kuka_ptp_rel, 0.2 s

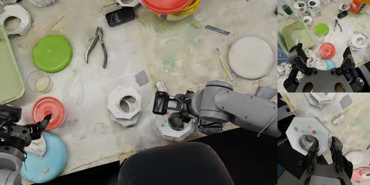R joints -32 -35 19 -123 -28 -6 73, 315 -121 149, 10 29 -95, 95 -33 0, 39. L joints 108 -80 -123 -134 51 -31 -60, 362 342 250, 81 -22 -54, -28 -96 -3, 121. Camera 190 33 1286, 17 -3 -99, -15 -99 0

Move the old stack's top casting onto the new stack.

R: PTP_REL {A1 -0.55, A2 2.11, A3 0.04, A4 -1.10, A5 0.06, A6 -0.62, A7 -1.01}
R: GRIP(0.0)
